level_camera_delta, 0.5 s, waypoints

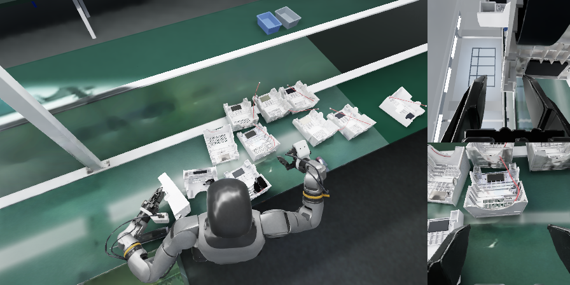R 303 888 435, -35 62 70, 91 5 41, 82. L -220 919 285, 49 0 87, 0 100 -1, 38. Camera 1053, -1 87 48, 100 1 0

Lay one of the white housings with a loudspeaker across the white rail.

L505498511500499500462
